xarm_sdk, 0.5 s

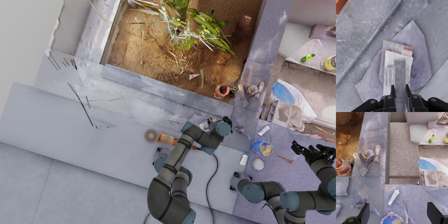R 379 -360 425, 50 1 -87, 2 -100 0, 87. L 331 68 144, 0 0 -100, -78 -63 0, 17. Camera 282 353 1422, 5 2 -100, 30 -95 0
right.set_servo_cartesian([378.6, -360.4, 425.0, 179.9, -29.8, 1.2])
right.set_gripper_position(844)
left.set_servo_cartesian([330.6, 67.7, 144.5, -179.8, 0.0, -51.3])
left.set_gripper_position(167)

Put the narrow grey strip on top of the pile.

right.set_gripper_position(850)
left.set_servo_cartesian([330.6, 67.6, 126.6, -179.9, 0.1, -51.3])
left.set_gripper_position(0)
